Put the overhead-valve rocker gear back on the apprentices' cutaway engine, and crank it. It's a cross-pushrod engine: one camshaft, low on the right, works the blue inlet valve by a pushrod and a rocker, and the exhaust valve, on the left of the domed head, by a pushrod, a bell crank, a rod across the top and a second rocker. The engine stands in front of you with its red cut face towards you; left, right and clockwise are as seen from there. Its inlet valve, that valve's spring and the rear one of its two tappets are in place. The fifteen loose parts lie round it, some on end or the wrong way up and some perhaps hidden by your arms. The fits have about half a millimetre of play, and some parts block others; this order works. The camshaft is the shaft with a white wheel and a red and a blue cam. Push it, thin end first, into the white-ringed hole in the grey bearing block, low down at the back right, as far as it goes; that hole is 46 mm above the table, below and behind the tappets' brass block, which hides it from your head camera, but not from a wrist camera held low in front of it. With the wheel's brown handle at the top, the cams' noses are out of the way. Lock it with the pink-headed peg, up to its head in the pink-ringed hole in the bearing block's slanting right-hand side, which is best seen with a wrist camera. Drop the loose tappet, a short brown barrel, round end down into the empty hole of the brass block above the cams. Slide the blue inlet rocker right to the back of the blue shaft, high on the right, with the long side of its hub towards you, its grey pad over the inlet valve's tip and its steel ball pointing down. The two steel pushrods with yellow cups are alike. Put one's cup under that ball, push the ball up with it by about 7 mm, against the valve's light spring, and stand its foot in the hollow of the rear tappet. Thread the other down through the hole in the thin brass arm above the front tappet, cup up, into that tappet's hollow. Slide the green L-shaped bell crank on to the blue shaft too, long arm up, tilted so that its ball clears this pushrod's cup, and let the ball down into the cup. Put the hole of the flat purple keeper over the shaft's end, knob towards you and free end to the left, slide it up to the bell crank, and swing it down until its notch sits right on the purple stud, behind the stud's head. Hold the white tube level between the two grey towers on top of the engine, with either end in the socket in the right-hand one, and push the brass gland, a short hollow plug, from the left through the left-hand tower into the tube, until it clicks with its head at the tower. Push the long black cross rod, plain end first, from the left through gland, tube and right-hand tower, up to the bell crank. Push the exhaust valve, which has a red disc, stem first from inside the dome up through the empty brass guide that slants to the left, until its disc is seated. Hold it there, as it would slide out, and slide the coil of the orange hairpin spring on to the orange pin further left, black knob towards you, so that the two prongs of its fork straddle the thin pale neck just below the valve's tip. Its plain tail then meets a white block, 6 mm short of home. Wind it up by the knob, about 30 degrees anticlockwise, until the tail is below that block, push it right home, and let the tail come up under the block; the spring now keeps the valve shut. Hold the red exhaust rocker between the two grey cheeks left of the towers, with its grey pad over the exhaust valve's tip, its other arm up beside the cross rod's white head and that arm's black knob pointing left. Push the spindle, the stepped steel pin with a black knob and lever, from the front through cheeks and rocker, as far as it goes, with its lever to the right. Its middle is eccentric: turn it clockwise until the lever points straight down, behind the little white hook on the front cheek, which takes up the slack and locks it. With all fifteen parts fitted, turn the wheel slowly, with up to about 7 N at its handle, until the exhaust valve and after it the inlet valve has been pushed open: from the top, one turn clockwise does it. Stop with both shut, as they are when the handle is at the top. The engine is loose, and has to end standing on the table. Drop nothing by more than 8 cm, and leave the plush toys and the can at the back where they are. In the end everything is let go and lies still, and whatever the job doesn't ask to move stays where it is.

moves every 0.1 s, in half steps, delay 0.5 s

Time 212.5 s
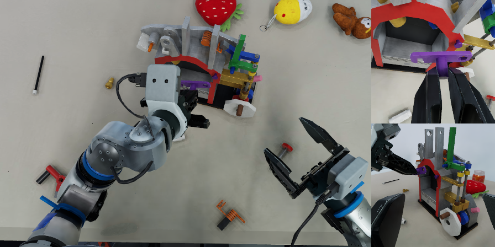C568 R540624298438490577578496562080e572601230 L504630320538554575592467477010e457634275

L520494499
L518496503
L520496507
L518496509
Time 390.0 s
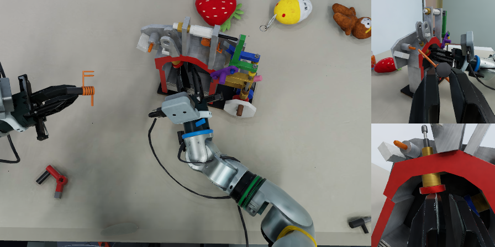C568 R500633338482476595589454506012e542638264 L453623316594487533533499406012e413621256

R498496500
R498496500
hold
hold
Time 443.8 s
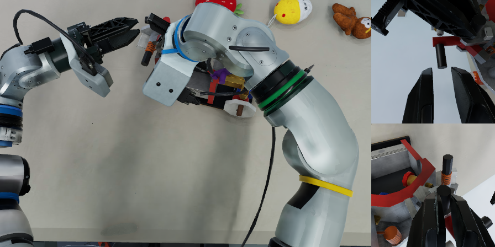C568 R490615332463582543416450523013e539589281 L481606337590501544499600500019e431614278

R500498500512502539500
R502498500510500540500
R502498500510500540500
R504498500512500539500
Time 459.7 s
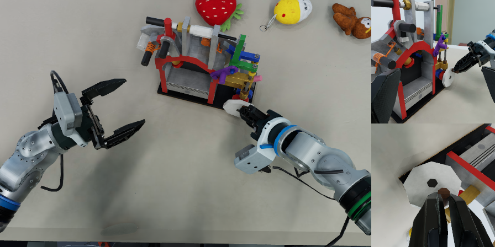C568 R529651319460564566426435518011e570605251 L479623312589489544544499410081e416630252

R516518495496504496490
R518520495496504496490
R520522495496504496490
R522524495494504496490
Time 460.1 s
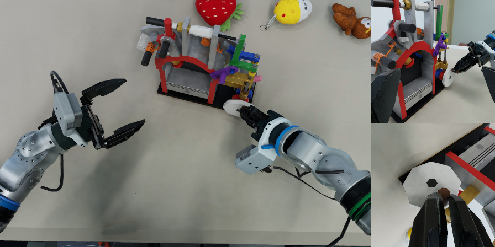C568 R529651319458563566427434517011e570605251 L479623312589489544544499410081e416630252

R522526495494506494490
R522530493494506494490
R524532493494506492490
R526534493492508492490
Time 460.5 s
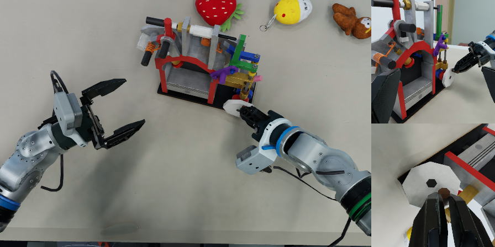C568 R529651319457562566428433516011e570605251 L479623312589489544544499410081e416630252

R524532493492508492490
R524532495492508492490
R524530495492508492490
R524530495492508492490
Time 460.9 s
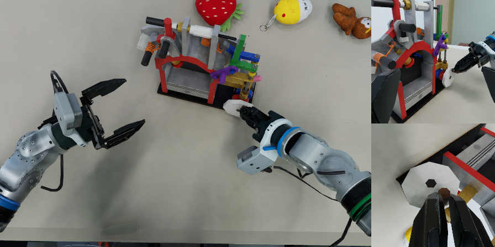C568 R529651319456560567428432514011e570605251 L479623312589489544544499410081e416630252

R524530495492508492490
R524530495490508493490
R524530495490508493490
R524530495490508491490
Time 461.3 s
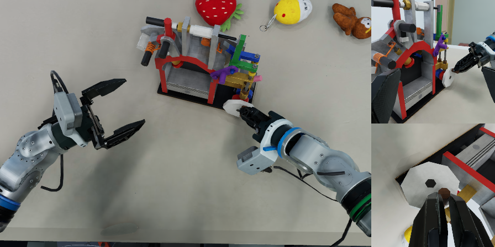C568 R529651319455559567428431513011e570605251 L479623312589489544544499410081e416630252

R524530495492510492490
R524530495492510492490
R524530495492510492490
R524530495490508491490
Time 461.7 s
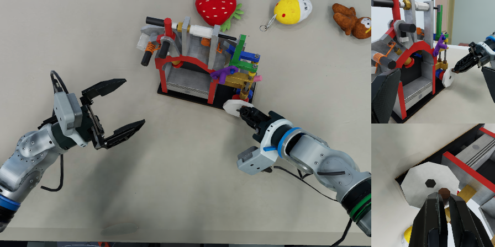C568 R529651319455559567429431513011e570605251 L479623312589489544544499410081e416630252

R524530495492508490490
R520524495492508492490
R514518497494506494490
R510514498496504496490
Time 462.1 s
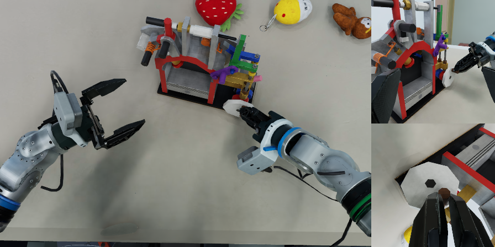C568 R529651319455559567429431513011e570605251 L479623312589489544544499410081e416630252

R504510498496502498490
R500508500498502498490
R498504500498502500490
R494504502
R492504502
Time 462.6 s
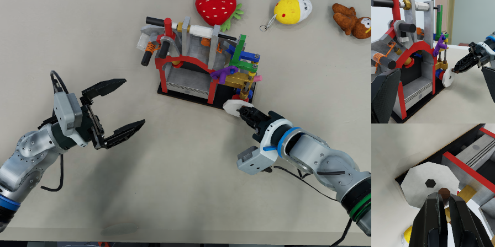C568 R529651319455560567428432513011e570605251 L479623312589489544544499410081e416630252

R490506502
R490506502
R496506502
R502506500
R506506500
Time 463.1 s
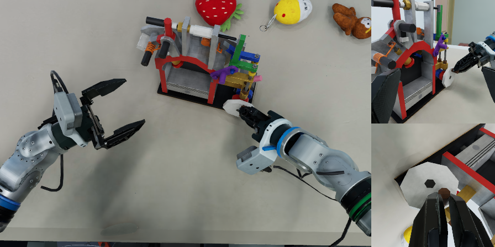C568 R529651319455560567428432513011e570606251 L479623312589489544544499410081e416630252

R506506500
R506506500
R506506498
R506506500
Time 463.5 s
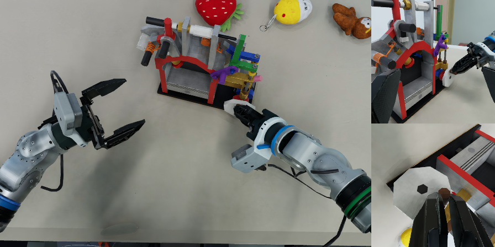C568 R526651320455559567429431513011e569606252 L479623312589489544544499410081e416630252

R506506498
R506506500
R506506500
R506506500
R506506500
R506506500
R508502498
R508500498
R510500498500500500490
R512500497
R514500497
R514500497
R514502497
R516502495
R516504495
